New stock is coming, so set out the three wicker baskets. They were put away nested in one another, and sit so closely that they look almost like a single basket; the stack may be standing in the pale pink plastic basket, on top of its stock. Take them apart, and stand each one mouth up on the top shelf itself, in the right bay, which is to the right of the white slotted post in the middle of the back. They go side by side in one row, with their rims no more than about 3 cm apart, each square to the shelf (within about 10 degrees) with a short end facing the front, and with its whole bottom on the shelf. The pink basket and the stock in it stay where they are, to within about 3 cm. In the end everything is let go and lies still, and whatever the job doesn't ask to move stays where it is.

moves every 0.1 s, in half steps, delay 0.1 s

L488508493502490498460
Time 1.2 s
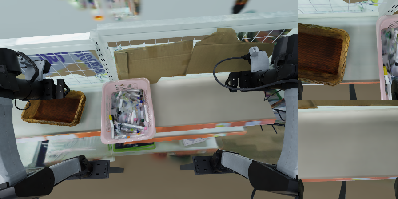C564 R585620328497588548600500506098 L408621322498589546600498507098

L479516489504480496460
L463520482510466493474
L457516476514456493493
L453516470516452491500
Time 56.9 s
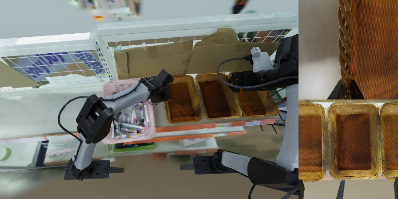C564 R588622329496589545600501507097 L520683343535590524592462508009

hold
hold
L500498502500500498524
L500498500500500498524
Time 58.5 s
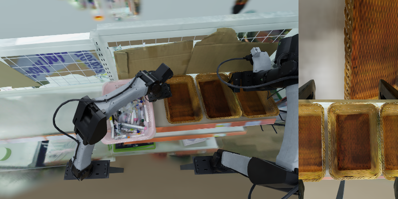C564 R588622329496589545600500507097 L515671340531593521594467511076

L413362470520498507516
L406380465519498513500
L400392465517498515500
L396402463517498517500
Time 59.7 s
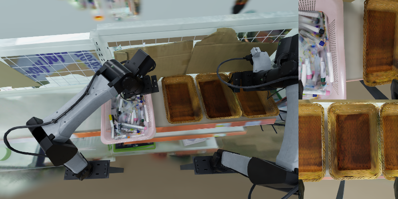C564 R588622329496589545600500507097 L494639331522592533596473509097

L494494498
L496494498
L498496498
hold
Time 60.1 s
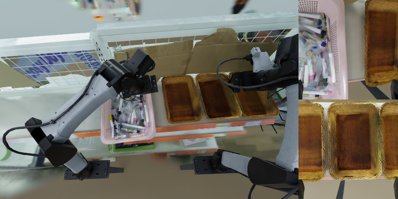C564 R588622329496589545600500507097 L493639331522592533596474508097

hold
hold
hold
hold
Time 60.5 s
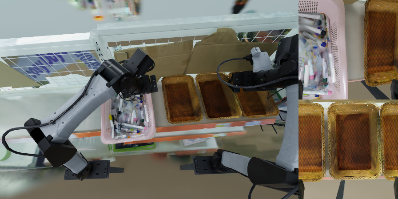C564 R588622329496589545600501507097 L493638331522592534596474508097

hold
hold
hold
hold
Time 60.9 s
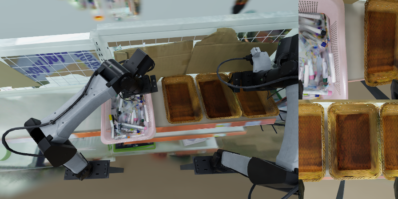C564 R588622329496589545600501507097 L493638331522592534596474508097

hold
hold
hold
hold
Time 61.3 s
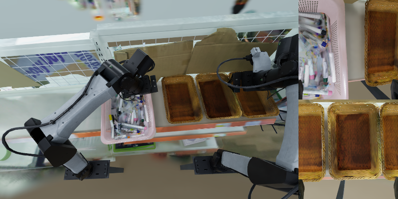C564 R588622329496589545600501507097 L493639331522592533596474508097

done
